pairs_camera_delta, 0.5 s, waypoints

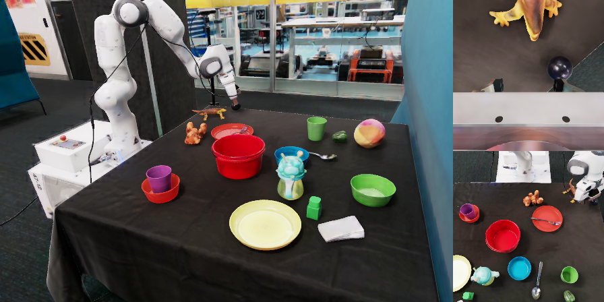R 40 -260 1499, 34 82 46, -10 -45 89, 74. Camera 541, -6 -89 -46

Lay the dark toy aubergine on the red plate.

position x=+3 y=-10 z=+52 rotation rx=+0.7 ry=+7.1 rz=+0.2 grip=-1
